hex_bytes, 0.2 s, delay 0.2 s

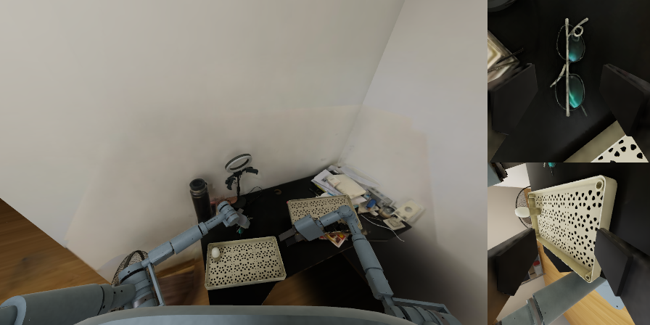R 199 761 418, -79 61 -9, 60 80 7, 60. L -23 816 553, 22 91 36, 85 0 -52, 64. Base. Camera 875, 0 57 82, 100 1 0

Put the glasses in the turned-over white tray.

80080080080080080052D7F37DC8F580D7FB807469800800800
